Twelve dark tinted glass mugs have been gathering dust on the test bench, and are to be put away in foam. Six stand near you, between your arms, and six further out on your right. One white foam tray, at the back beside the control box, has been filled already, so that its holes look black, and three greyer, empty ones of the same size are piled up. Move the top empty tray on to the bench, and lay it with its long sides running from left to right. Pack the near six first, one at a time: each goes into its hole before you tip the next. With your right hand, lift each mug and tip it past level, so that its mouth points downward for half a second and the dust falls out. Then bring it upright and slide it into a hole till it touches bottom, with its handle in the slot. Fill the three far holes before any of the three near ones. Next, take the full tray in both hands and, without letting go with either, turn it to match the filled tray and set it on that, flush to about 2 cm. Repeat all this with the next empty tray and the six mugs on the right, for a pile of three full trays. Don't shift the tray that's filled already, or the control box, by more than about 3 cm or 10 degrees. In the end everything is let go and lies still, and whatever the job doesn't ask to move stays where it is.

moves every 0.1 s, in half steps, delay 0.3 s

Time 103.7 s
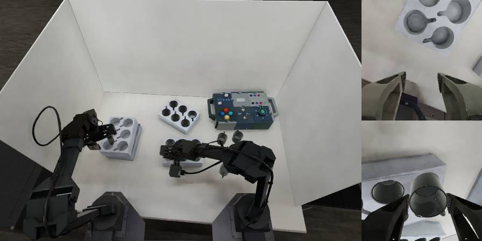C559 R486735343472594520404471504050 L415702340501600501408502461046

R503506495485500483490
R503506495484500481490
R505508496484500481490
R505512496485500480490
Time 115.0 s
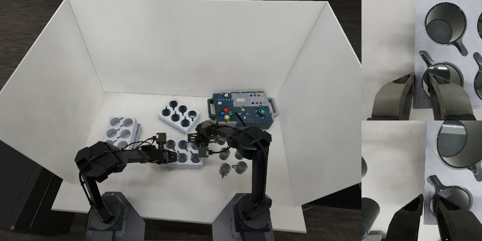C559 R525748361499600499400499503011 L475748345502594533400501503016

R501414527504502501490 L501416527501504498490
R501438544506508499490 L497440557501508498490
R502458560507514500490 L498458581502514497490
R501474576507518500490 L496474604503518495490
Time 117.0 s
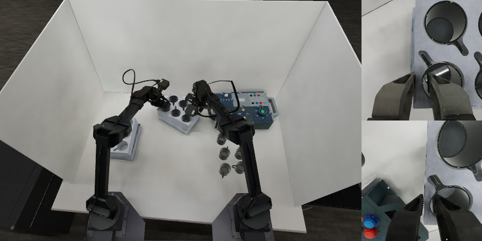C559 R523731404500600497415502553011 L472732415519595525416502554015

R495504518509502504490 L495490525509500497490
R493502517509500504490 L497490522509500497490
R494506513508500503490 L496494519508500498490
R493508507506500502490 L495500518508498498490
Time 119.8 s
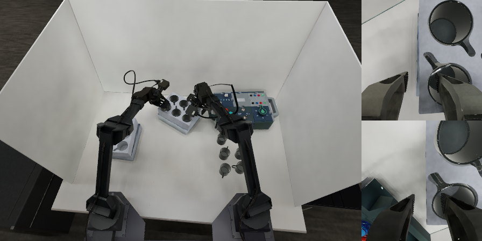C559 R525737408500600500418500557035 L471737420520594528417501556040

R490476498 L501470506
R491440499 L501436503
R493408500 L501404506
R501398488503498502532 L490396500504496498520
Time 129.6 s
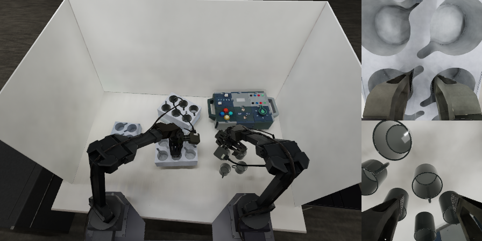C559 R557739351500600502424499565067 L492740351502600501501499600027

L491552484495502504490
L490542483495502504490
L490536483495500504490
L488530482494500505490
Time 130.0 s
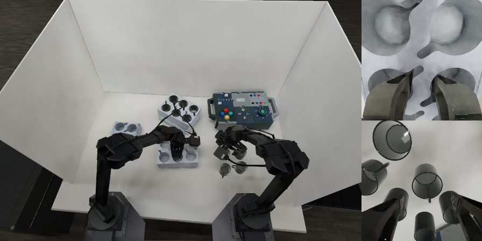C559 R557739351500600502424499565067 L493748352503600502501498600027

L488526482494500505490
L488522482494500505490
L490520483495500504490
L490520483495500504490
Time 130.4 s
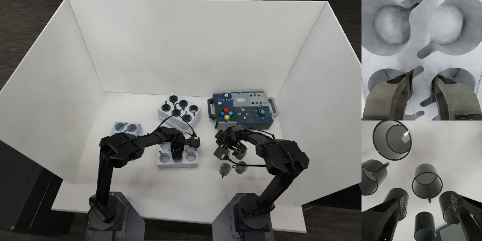C559 R557739351500600502424499565067 L493750352503600502501498600027

L490520483495500504490
L490516486
L496510492
L497508493
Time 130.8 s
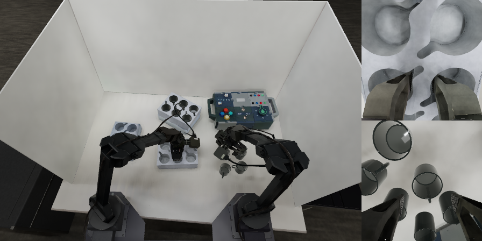C559 R557739351500600502424499565067 L493751352502600501501499600027

L497506493
L496504495
L498504496
L497502498
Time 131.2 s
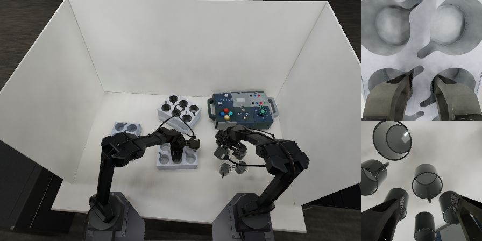C559 R557739351500600502424499565067 L492752351502600501502499600027

L497502498
L497502498
L498502499
L498502499
L498502499
L498502499
hold
L498502499
L498502499499500502520
L498502499499500502520
L500498500500500500515
L504492508
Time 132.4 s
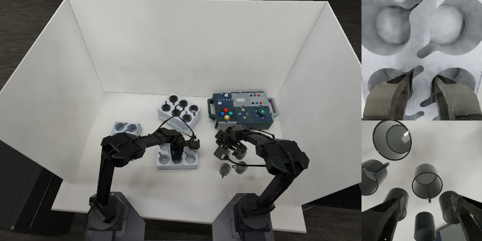C559 R557739351500600502424499565067 L492753351501600500502500600029

L506492509
L504492508
L504492508
L504484508
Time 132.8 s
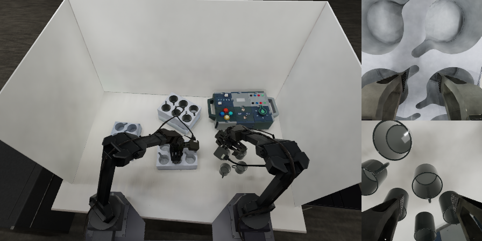C559 R557739351500600502424499565067 L491754349500600499502501600046

L505476506
L504436505
L504400505
L491364506504488498500
L477344506504478498500
L435334499504448498500
L396332499504420498500
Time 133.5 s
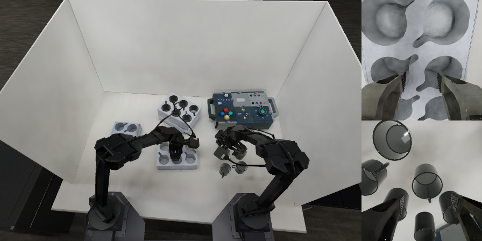C559 R557739351500600502424499565067 L491744349499600498501502600046

L360350491501400498500
L345368485500394500500
L340412482497390501500
L342450478497390501500
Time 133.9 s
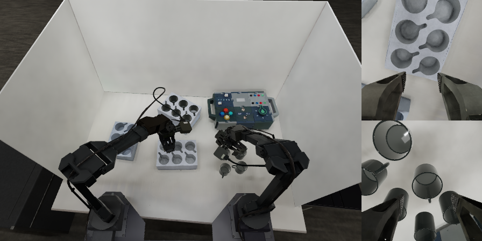C559 R557739351500600502424499565067 L479715348501600500465500594046

L342482478497388501500
L342496478497388501500
L347506479497390501500
L348510480497392501500
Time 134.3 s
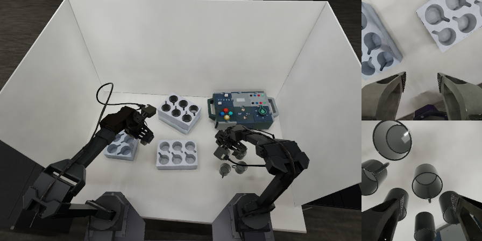C559 R557739351500600502424499565067 L451700345501600501413501550046

L378514483497414501500
L404518487497434501500
L448516491497464501500
L476512496498482499500
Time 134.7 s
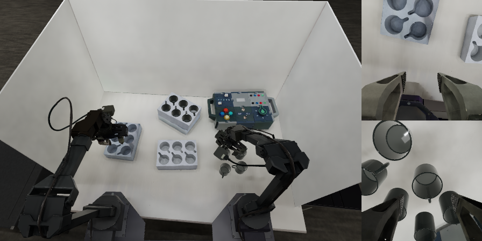C559 R557739351500600502424499565067 L421700341501600502403501477046

L493508500498494499500
L496506499
L496506499
L496506499
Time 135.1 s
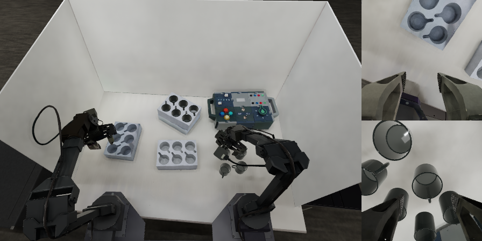C559 R557739351500600502424499565067 L416701341501600502407502462046

L496506499
L497506498
L498506499
hold
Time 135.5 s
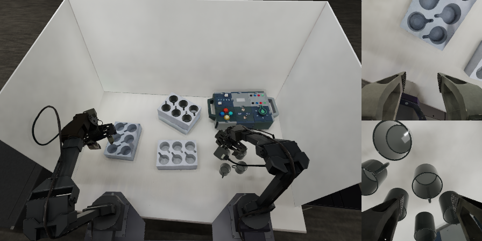C559 R557739351500600502424499565067 L415701341501600502408502462046

hold
hold
hold
hold
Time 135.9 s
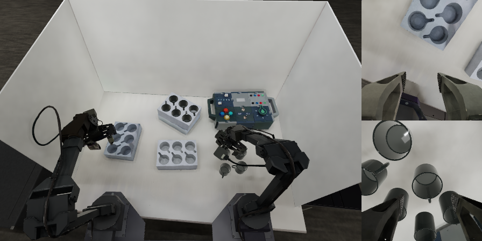C559 R557739351500600502424499565067 L415702341501600501408502462046

R499504497
R497508498
R495524497
R493542495
R495546497
R494544498
R497530498
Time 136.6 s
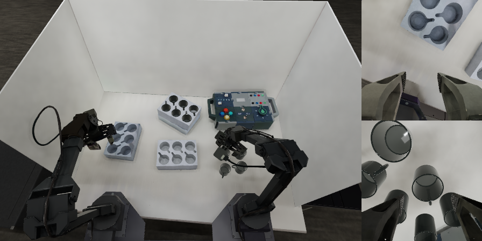C559 R557742351500600502424498565067 L415702341501600501408502461046

R496518499
R497508498500500500490
R497504498499500502490
R497502498499500502494
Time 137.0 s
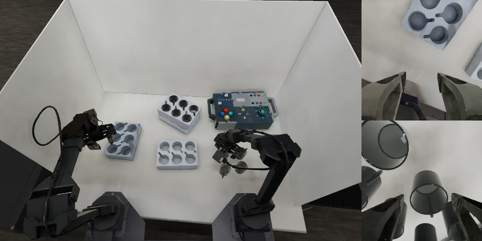C559 R557749351500600502424498565067 L415702341501600501408502461046

hold
hold
hold
R498500499500500500479
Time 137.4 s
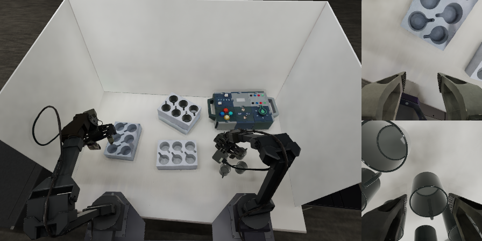C559 R556749351499600502424498565057 L415702341501600501408502461046

R499500502500500500479
R500500500500500500488
R499500502500500500488
R499500502500500500488
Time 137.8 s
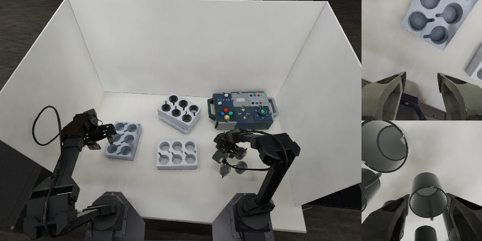C559 R556749350499600502424498565049 L415702341501600501408501461046

R500492500
R500484500
R500452500
R499422504
R497410515507502500490
R495410525513504502490
R488428567540520508490
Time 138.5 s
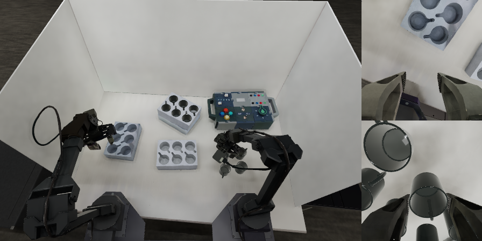C559 R557745349500600500424499566049 L415702341501600501408501461046

R483444602563534514490
R477440632584544529490
R475428641595546539490
R479402636600548549490
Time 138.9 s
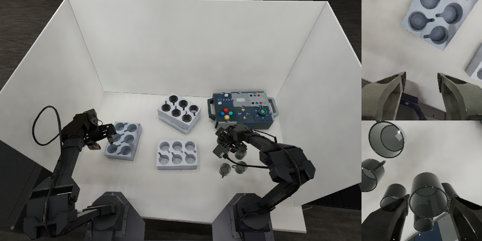C559 R556733355497599514430489571049 L415702341501600501408501461046

R483382627602546553490
R489358607602540563490
R496346587601534568490
R496336555599522571490
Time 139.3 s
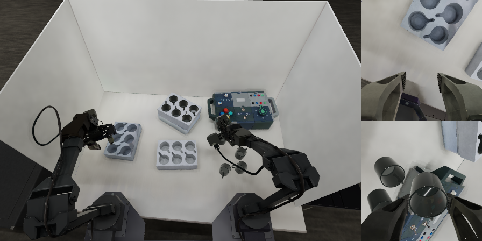C559 R551721378487575565459436565049 L415702341501600501408501461046

R499328533598514573490
R504326501597502574490
R508328478597494574490
R510356461585488564490
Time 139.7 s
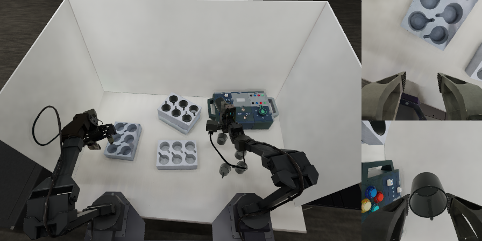C559 R549691391484509598510401511049 L415702341501600501408501461046

R511380452575486554490
R511422464549490534490
R506452477529494518490
R503472492514496507490
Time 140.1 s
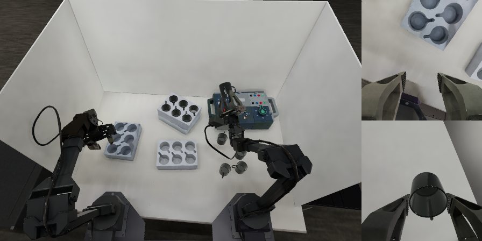C559 R550668387485458590545416469049 L415702341501600501408501461046

R501482498508498506490
R500486500505498503490
R502486501505498503490
R500486500505498503490
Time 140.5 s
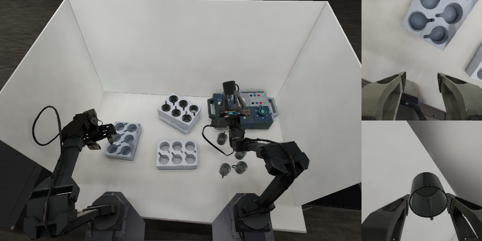C559 R551662383488444582554427458049 L415702341501600501408501461046

R500486500505498503490
R500488500
R500490500
R500494500
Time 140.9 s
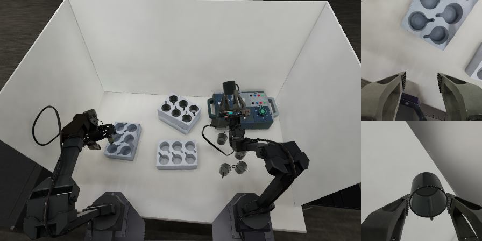C559 R551662383488443581555428458049 L415702341501600501408501461046

hold
hold
hold
hold
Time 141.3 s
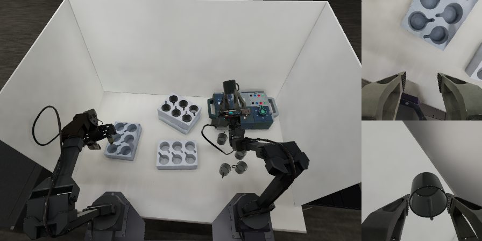C559 R551661383488442580556429457049 L415702341501600501408501461046

R495506504494498501490
R488514506489494505490
R463552515460480516490
R435586521433466527490
R409632508405460536490
R398660490387460541490
R398676461376470538490
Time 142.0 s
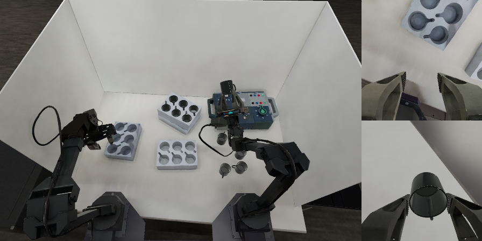C559 R547666386485453587564428472049 L415702341501600501408501461046

R407680438372478533490
R420672408373492526490
R433660390375502518490
R449630384388510508490
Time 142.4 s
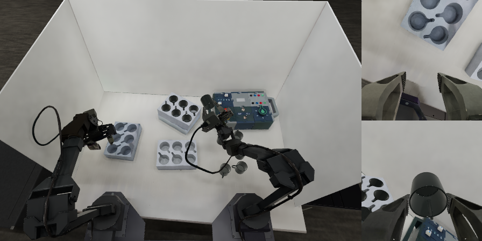C559 R527696383465519592582458539049 L415702341501600501408501461046

R466606387402514498490
R478574419430512493490
R483556447452508491490
R487540474474502489490
